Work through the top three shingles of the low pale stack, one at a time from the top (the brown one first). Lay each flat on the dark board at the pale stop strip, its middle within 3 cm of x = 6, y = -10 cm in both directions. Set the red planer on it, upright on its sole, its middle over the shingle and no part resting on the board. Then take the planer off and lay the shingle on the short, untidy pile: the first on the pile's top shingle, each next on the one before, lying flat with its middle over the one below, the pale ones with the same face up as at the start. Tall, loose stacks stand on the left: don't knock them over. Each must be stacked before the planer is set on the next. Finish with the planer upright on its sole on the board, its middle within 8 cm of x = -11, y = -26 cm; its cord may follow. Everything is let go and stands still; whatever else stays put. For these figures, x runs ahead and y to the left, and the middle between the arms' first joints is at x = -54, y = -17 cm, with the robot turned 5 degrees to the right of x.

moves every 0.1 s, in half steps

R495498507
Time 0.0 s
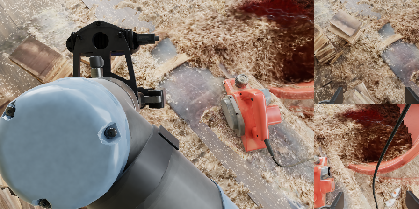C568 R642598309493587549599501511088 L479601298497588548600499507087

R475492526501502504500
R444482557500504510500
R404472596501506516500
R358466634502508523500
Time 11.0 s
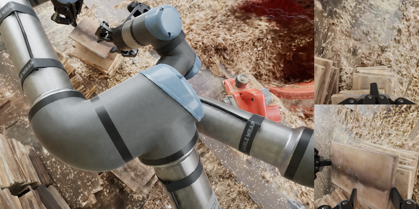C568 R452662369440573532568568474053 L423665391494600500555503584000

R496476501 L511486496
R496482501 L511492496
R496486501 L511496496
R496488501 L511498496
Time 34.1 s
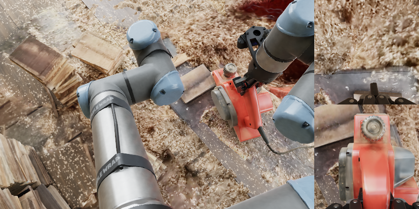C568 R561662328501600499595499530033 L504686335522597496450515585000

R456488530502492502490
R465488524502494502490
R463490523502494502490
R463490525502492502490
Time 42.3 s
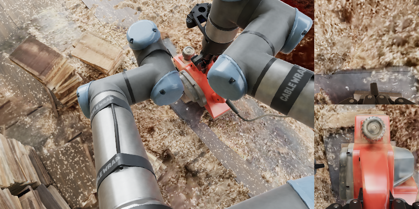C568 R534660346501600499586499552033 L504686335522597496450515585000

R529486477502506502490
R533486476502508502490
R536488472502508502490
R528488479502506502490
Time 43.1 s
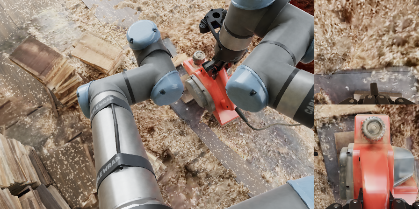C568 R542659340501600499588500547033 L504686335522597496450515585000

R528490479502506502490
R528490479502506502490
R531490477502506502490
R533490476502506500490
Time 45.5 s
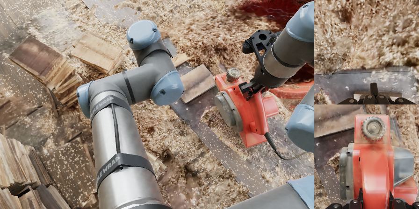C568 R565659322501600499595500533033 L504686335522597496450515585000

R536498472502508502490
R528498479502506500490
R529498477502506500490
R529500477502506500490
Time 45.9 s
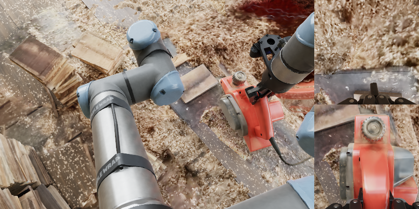C568 R569660319501600499595499530033 L504686335522597496450515585000

R533502476502506500490
R535502474502508502490
R528502479502506502490
R521510484
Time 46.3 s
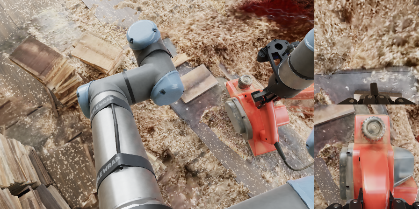C568 R573660316501600500596499527033 L504686335522597496450515585000

R517520487
R514530489500504502490
R512532490
R507528493 L509502498499500504500
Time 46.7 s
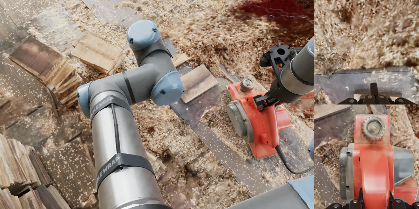C568 R575664314501600499597500526033 L504686335522597496450515585000

R505522497 L517504497498498508500
R502518498 L525508495497498514500
R500514500 L530508493495498517500
R500512502 L532508494494498519500
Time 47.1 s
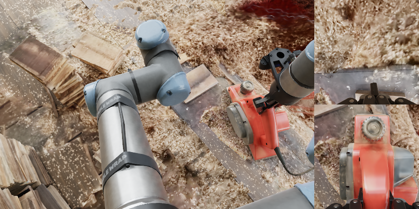C568 R575666314500600499597500526033 L506686334518598495448514585000

R500510502 L532508494494498521500
R500508502 L534510494494498521500
R500506502 L534510494494498521500
R498504502 L525508497497498518500
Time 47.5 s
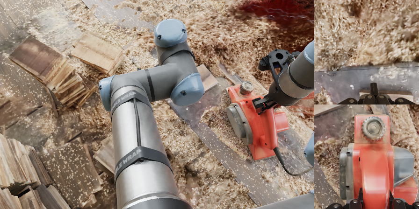C568 R575668314500600499597500526033 L510687333510599493447512584000

L517504497498498512500
R498500500502500500520 L510502500499500506500
R498498500502500500520 L504500501
R498498500502500500520
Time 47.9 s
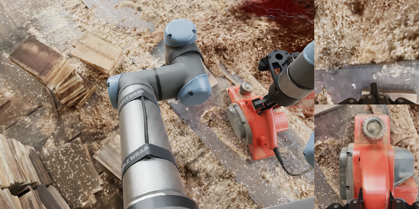C568 R575668314500600499597500526036 L512688333506599492446510584000

R498496502502500500520
R500488500502500500513
R500480500
R500468500
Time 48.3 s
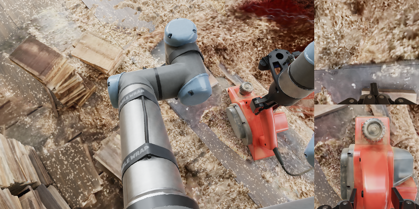C568 R575667314500600500597500526053 L512688333506599492446510584000

R500460500
R500454500
R500452498
R500452498
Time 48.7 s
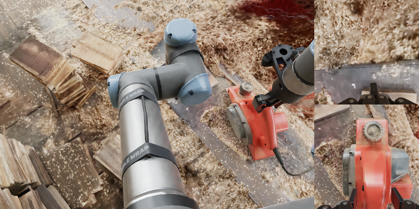C568 R575662314500600500597500526053 L512688333506599492446510584000

R502452498
R502456500
R502460500
R500462500
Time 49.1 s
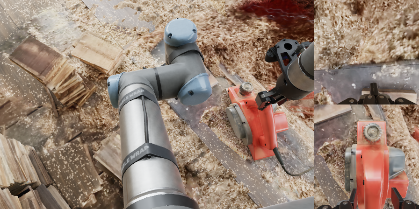C568 R575657314500600500597500526053 L512688333506599492446510584000

R500466500
R500468500
R502472500
R502474498
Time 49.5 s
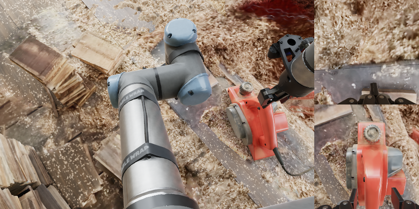C568 R575653314500600500597500526053 L512688333506599492446510584000

R502478498
R502480498
R500482500
R500484500
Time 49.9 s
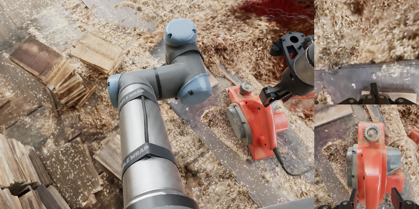C568 R575650314500600500597500526053 L512688333506599492446510584000

R500486500
R500486500
R502488500
R502488500
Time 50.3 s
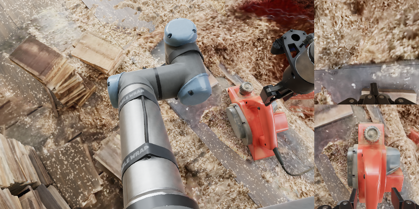C568 R575649314500600500597500526053 L512688333506599492446510584000

R502490500
R502490500
R502490500
R502490498
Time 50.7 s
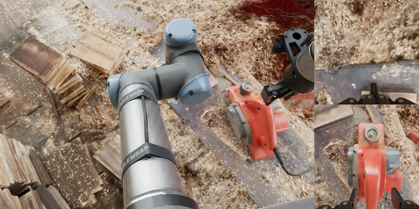C568 R575648314500600500597500526053 L512688333506599492446510584000

R502490498
R500490498
R500490500
R500492500
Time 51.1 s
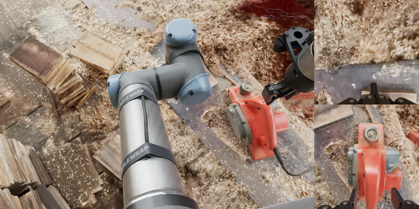C568 R575646314500600500597500526053 L512688333506599492446510584000

R500492500
R500492500
R500494500
R502494500
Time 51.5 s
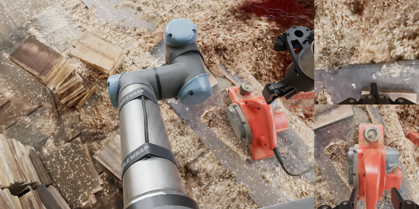C568 R575646314500600500597500526053 L512688333506599492446510584000

R502496498
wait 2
R493504505498498502500
R474518519491494506500
R445538540483488515500
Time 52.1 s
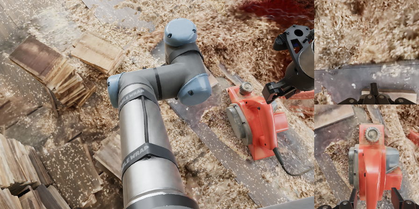C568 R574646315499600499596501526053 L512688333506599492446510584000

R415566569475482526500
R391592601469476537500
R376618629466470549500
R375640653467468557500
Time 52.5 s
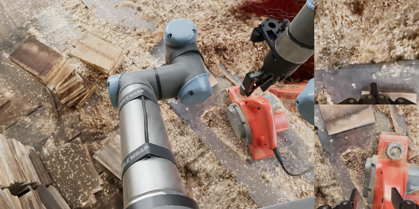C568 R562655325487598486592517534053 L512688333506599492446510584000

R384656669470468563500
R418624633478476551500
R434626632484478552500
R452622625488482551500
